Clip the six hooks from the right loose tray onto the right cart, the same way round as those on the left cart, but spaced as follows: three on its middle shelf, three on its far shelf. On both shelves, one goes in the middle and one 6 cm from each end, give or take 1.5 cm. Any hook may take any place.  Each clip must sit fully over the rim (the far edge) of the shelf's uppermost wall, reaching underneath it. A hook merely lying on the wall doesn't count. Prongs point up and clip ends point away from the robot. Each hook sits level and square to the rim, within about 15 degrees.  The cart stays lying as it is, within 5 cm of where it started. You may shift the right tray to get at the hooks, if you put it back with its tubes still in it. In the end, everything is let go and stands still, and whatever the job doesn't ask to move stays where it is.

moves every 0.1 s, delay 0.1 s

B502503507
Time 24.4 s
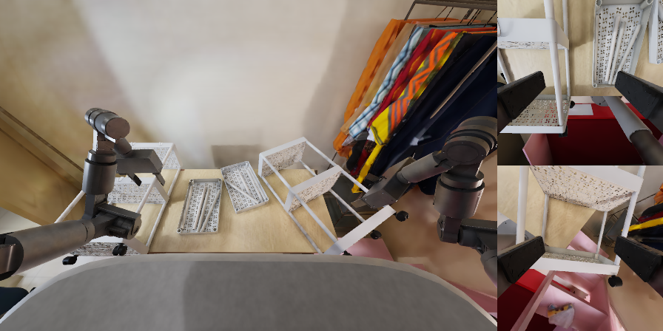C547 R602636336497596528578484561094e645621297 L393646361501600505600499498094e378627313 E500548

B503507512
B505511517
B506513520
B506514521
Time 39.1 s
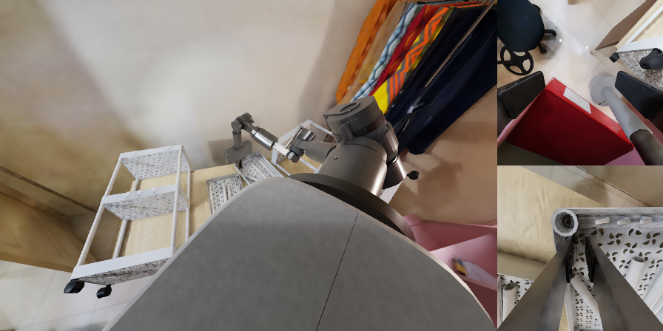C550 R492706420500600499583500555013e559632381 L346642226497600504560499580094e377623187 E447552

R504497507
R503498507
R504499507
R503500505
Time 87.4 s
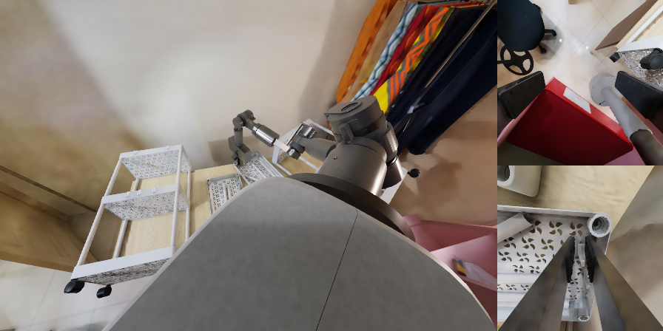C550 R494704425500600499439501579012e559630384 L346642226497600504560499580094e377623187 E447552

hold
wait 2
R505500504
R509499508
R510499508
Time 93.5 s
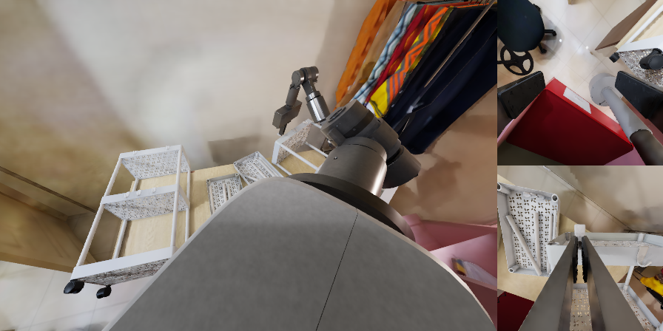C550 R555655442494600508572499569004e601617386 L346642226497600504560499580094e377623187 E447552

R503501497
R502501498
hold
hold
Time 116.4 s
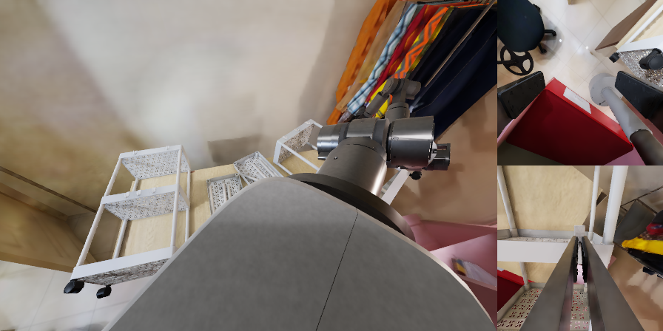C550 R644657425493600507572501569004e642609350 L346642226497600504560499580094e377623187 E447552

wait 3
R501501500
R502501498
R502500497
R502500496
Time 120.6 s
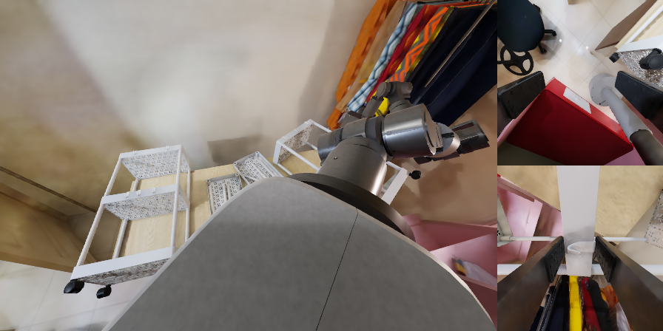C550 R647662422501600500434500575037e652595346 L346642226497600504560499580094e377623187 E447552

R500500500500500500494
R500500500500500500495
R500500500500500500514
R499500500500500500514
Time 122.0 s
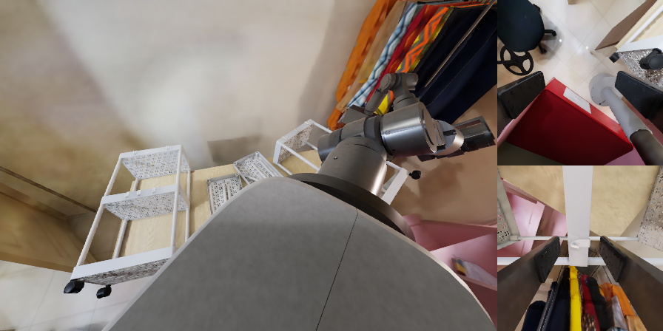C550 R645651421501600501433500575051e653591346 L346642226497600504560499580094e377623187 E447552

R494485499
R496490499
R498495499
hold
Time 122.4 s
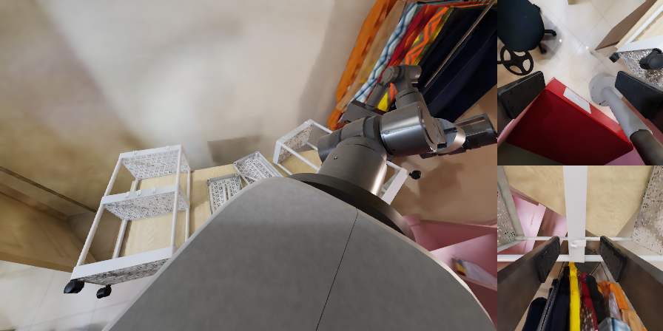C550 R643646420501600501433500574051e653590347 L346642226497600504560499580094e377623187 E447552

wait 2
B503504499
B505508499
B507512498
B509515498
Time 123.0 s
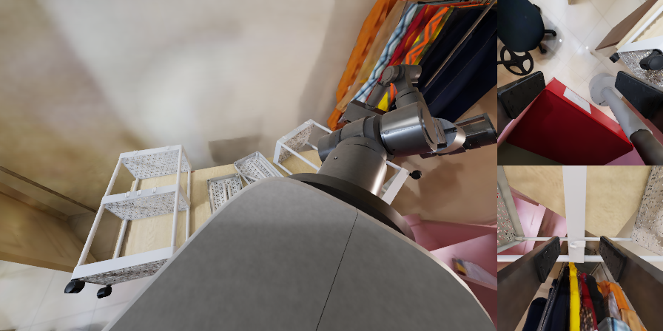C550 R642646420501600501433500575051e652590347 L345642226497600504560499580094e376623186 E447552

B509516498
B509517498
B508517498
B508517498
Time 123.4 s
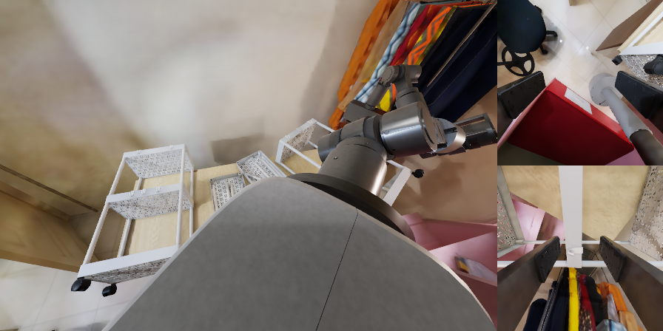C549 R632647419501600501434500575051e643591346 L335643227497600504560499580094e366624187 E447552

B508517497
B508517497
B508517498
B508517497
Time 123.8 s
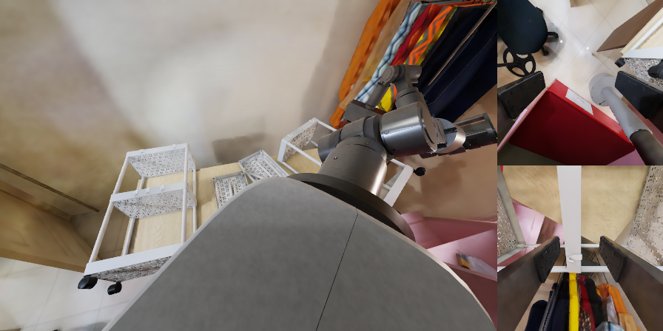C551 R641650416501600501435500576051e651594343 L342647226497600504561499579094e372627186 E447552

B508517497
B508517497
B509517498
B509516498
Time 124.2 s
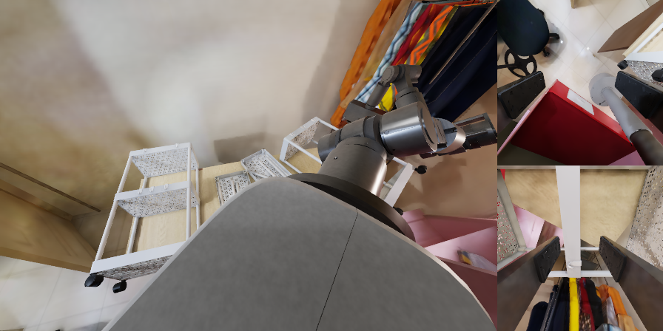C550 R635649418501600501434500575051e646593345 L338645224497600504560499580094e369626185 E447552

B509516498
B508516497
B508517497
B508517497
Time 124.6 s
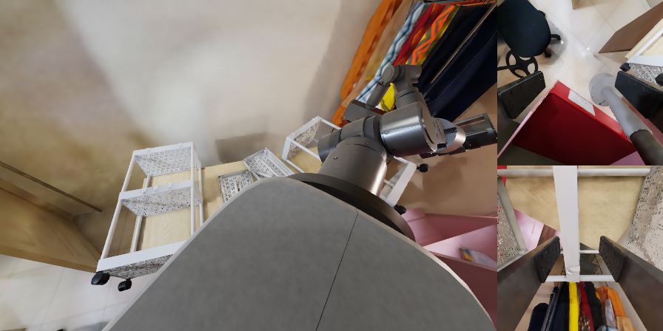C550 R634646419501600501434500575051e645589346 L337642225497600504560499580094e368623186 E447552

B508517497
B508517498
B508517498
B508517498
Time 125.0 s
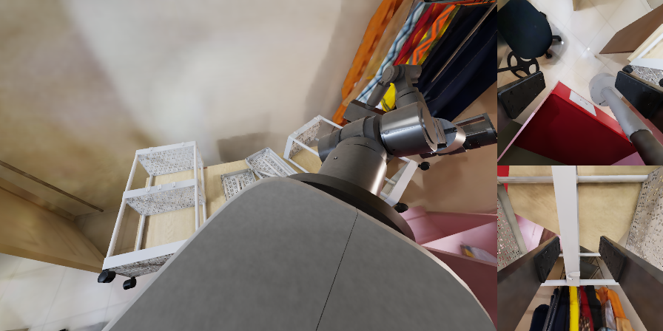C550 R632647420501600501433500574051e643591347 L337644224497600504560499580094e368624185 E447552

B508517497
B508517497
B508517497
B506512498
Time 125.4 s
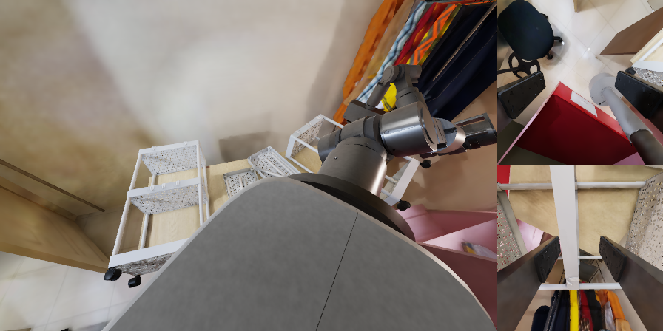C551 R633649417501600501433500574051e645593345 L337645222497600504560499580094e369626183 E447552

B504508499
hold
hold
hold
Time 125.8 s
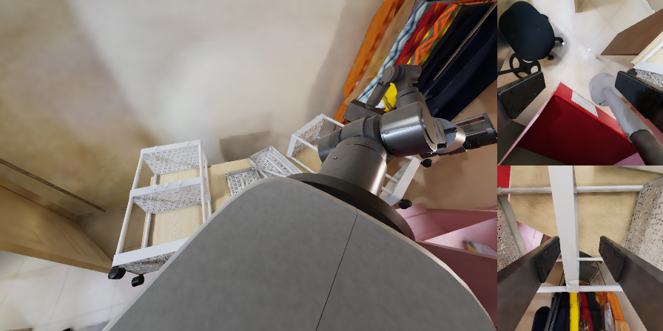C551 R636648418501600501434500575051e646593345 L338645226497600504561499580094e369625186 E447552

hold
R492500500500510500500
R483500500500519500500
R469499501500520500500
R458499501500520500500
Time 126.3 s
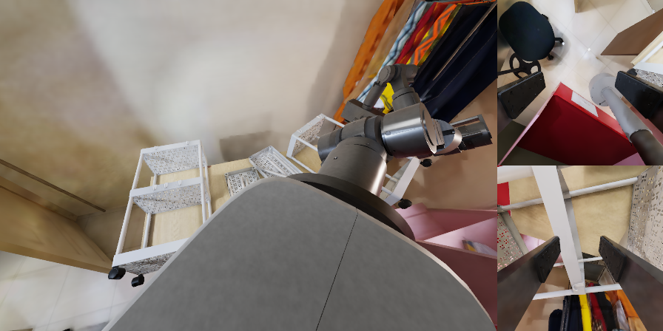C551 R629648418501600500454500589051e644595348 L338645226497600504561499579094e369625186 E447552

R447499501500519500495
R439499501500520500495
R436498502500517501494
R435498503501515501494
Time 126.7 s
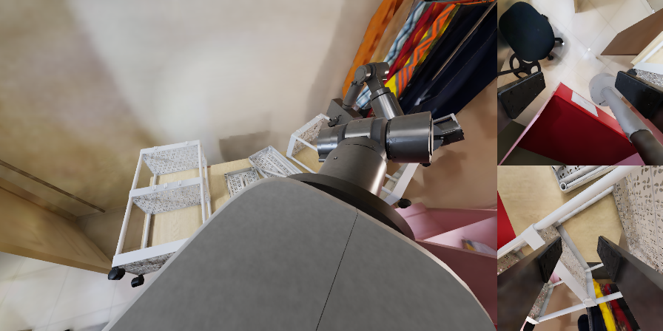C551 R603648419501600499483501598043e637599358 L338645226497600504561499580094e369625186 E447552

R435498505501508500494
R436499504500500500494
R435498509500499501494e473492540
R436500511500499500494e465498542
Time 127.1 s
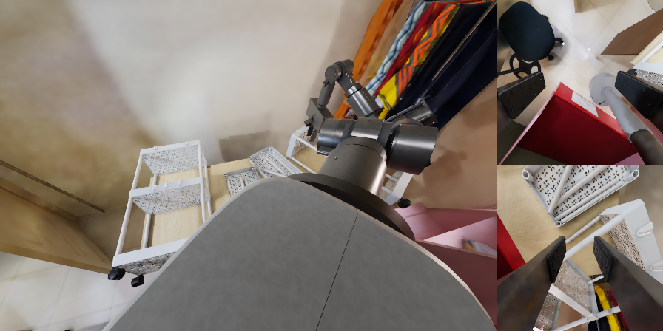C551 R576649420501600499490502599033e625600374 L338645226497600504561499580094e369625186 E447552

R436500517501494500494
R437500522501489501494
R438503529501487502494
R441506533501487501494
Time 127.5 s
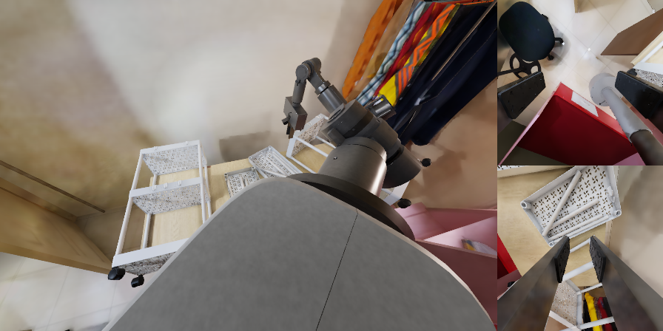C550 R550650430501600499477501597023e604605389 L338645226497600504560499580094e369625186 E447552

R448519534500487501494
R455530533500487501494
R466544526500488500494
R472554519500488501500
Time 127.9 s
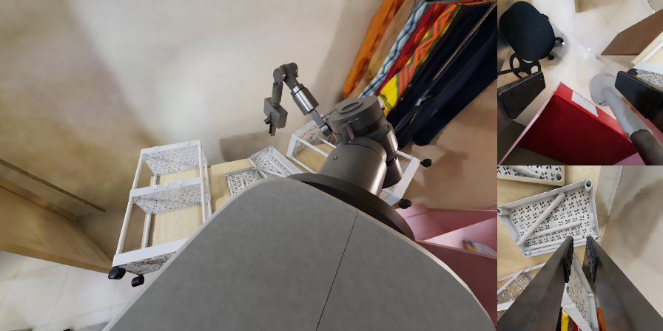C550 R531663444500600500459500591013e584612395 L338645226497600504560499580094e369625186 E447552

R480559513500487500500
R486562510500487500500
R491552506500487500500
R494544503499487500500
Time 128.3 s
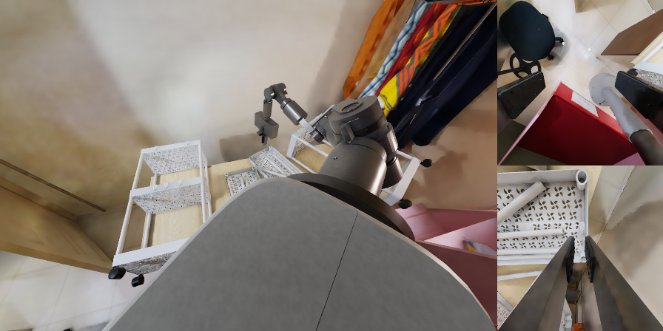C550 R525688448500600499442501581012e577618393 L338645226497600504561499580094e369625186 E447552

R496531502500493500500
R498521501
R499515500
R499511500
